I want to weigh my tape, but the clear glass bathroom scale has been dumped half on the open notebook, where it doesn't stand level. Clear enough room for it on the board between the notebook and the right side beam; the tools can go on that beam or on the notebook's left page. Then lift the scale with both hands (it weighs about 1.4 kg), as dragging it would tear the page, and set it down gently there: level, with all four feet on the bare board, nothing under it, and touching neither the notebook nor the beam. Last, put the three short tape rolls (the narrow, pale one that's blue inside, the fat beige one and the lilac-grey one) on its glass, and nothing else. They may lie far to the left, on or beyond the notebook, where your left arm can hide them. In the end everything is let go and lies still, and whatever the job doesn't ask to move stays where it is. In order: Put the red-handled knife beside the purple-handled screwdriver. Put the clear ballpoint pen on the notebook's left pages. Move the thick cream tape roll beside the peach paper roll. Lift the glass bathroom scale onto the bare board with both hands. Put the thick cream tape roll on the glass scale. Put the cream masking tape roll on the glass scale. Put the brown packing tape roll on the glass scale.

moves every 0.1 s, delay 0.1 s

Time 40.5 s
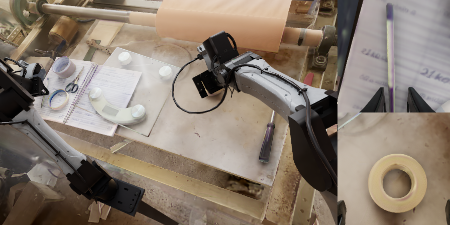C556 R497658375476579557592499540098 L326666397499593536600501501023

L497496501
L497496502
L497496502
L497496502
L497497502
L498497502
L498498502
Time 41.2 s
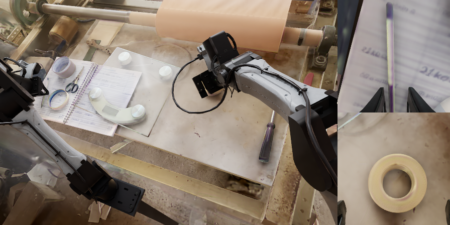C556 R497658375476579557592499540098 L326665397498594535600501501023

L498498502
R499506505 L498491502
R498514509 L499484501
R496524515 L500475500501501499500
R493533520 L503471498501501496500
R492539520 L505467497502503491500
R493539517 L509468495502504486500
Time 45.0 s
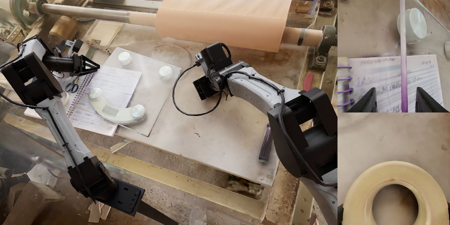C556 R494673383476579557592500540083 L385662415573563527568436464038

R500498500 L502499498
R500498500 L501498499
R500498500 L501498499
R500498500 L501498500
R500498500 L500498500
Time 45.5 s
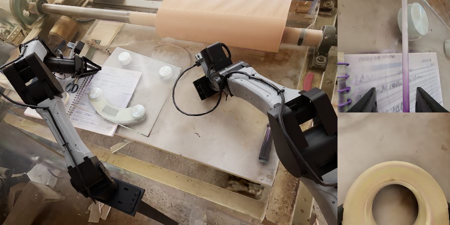C556 R494673383476579557592500540083 L386663414574563525567435466038

R500498500 L500497501
R500498500 L500497501
R500498500 L500497501
R500498500 L500497501
R500498500 L500497501
R500488499 L500497501
R500477499 L500497501
R513462496 L500497501
R525446494 L500497501
R548441491 L500498501
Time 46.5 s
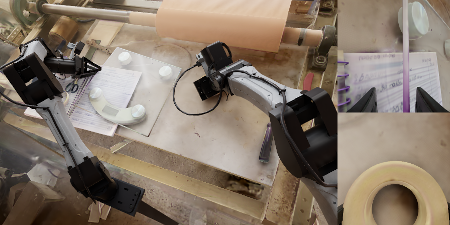C556 R496671381476580555592500540083 L386663414574563525567434466038

R567447487 L500498501
R578467482 L500498501
R578483483 L500498501
R559506486501496499490 L500498500
R540521489501494499490 L499498500
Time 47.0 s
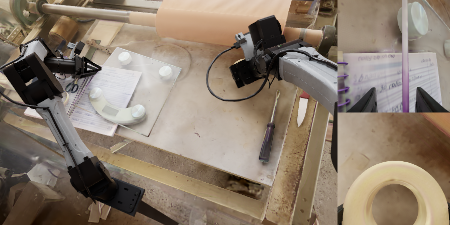C556 R530656375479580556594501534083 L386663414574563525567434466038

R515529496503494500490 L499498500
R496530501503493501490 L499497501
R489523506505494501490 L499497501
R490522510505495501490 L499497501
R491527507502496500490 L499498501
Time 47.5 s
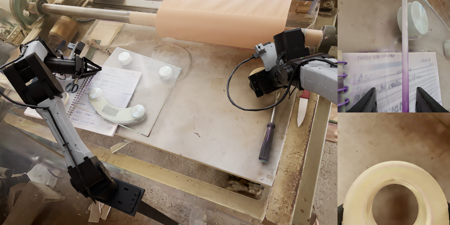C556 R536664372478579557593500536083 L386663413574563525567434466038

R492531503500497500490
R492528501498497500490
R493523499498497500490
R492518500498497500490
R492516500499497500490
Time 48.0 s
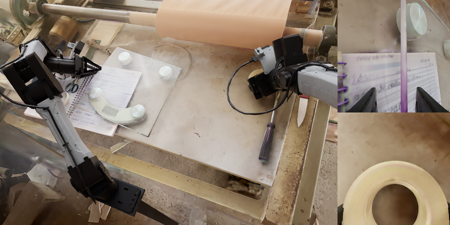C556 R535668374478578558593499537083 L386663414574563525567434466038

R492517499498497500490
R493517499498497500490
R493516498497498500516
R494511498498498500516
R497504500499499500515
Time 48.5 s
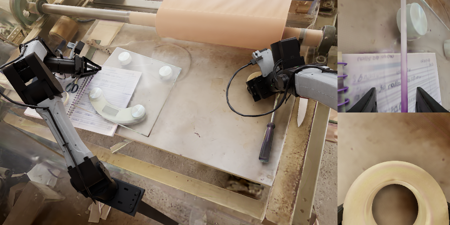C556 R534671374477579557592499539091 L386663414574563525567434466038

hold
R501502499
R502502499
R502502499
R502502499
R501501499
R502501499
hold
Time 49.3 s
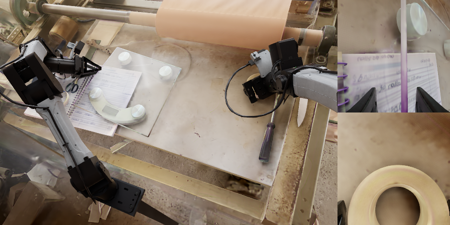C556 R533672374476579557592500540098 L386663414574563525567434466038

hold
hold
hold
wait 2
R501493500
R500485500
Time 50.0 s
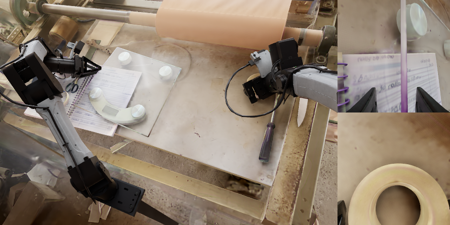C556 R533672373476579556592500540098 L386663414574563525567435466038

R500469500500501501500
R500454500501501502500
R499430499499506511490
R497408497497511520490
R473409492495516531481
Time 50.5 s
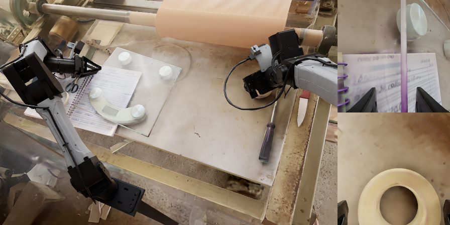C556 R533664374474581553592504538091 L386663414574563525567435466038

R451423484493520538486
R429462475490519538485
R413493472488516536491
R407511473489515534487
R412510480492517533491
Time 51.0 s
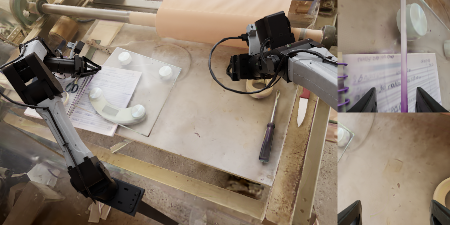C556 R512648369457573554590541516065 L386663414574563525567435466038

R417503489495520534487
R420501495497521534491
R421507496496521532487
R422514495495521530491
R431514496495519527491
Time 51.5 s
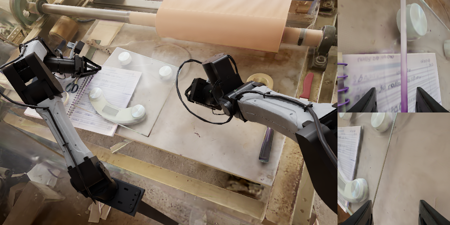C556 R473656359442560555568573493042 L386663414574563525567435466038

R439511497497518524495
R454505502498517523492
R463499508500517523494
R476497512502514518500
R484499513503511514500
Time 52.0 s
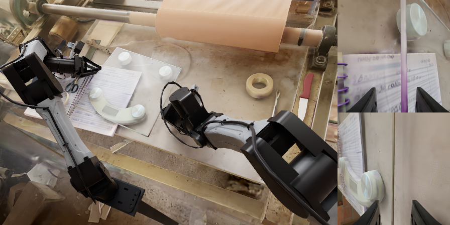C556 R454667355439553558551583478032 L386663414574563525567435466038

R491500512504507509500
R494501510504505507500
R495500507504504505500
R495498506504503504500
R496497505504502503500
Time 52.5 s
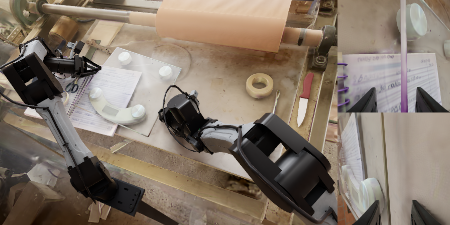C556 R452671358438548562543587475031 L386663414574563525567435466038

R497497503503502502500
R498497502503502502500
R498497502503502501500
R498497502502502501500
R498497501502502501500
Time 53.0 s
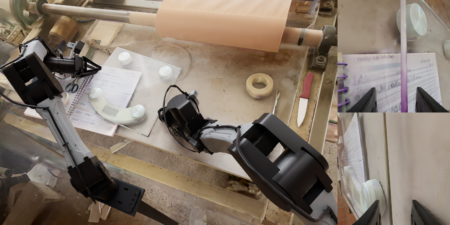C556 R451671358438547563542587476031 L386663414574563525567435466038

R498497501
R498497501
R499497501
R500498501
hold
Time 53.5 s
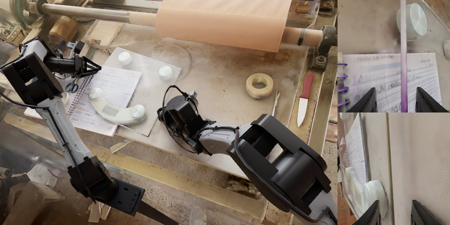C556 R451671358439546565541588477031 L386663414574563525567435466038

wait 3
R496500502 L503501499
R492500503 L506502498
R487501506 L511504495
R484504505 L517504492
R483507505 L520503493
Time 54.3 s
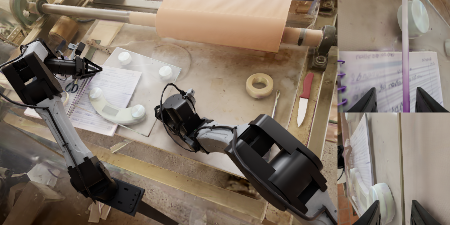C556 R449670360439544565540589477031 L388664412574563525567434466038

R500500500500500500500 L500500500500500500500
R500500500 L500500500
R506499495
R505497497 L503509494496500498500
R505497497 L502508494496500498500
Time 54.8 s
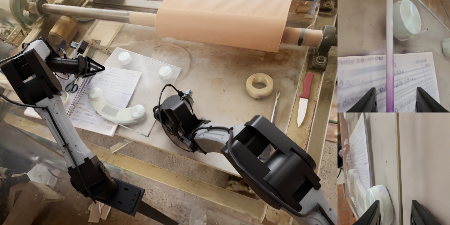C556 R447671361438543566539589478031 L390663412573563525568436464038

R505497497 L502507495497500498500
R505497497 L502507495497500498500
R504498497497499498500 L503510494496499497500
R503499498496499497500 L505513493495499496500
R501499498496499497500 L507515493495499497500
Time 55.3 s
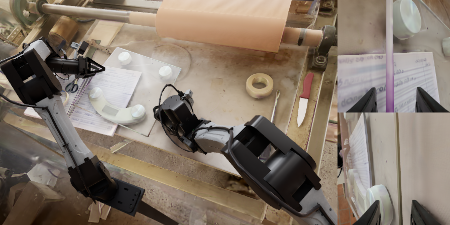C556 R447671361439543566540589478031 L390663412574563525567435464038

R498499499497499498500 L508515494496499497500
R496499500498499498500 L508512495498499498500
R496499502 L507509496
R497499502 L505510496
R497499502 L504510496497500501500
